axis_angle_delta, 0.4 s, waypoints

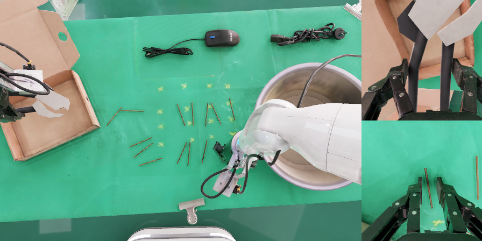R 285 -157 14, -10 4 -99, 44 90 -1, 22. L 430 372 177, 2 4 -100, -99 -12 -2, 64. Camera 252 -20 953, 16 0 -99, -2 -100 0

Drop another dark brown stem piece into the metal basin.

right position: 0.0 -0.1 -0.1; rotation: -0.96 -0.27 -0.02 0.2; gripper: 0.0
left position: 0.0 0.0 0.0; rotation: -0.18 0.20 -0.96 0.8; gripper: 2.3
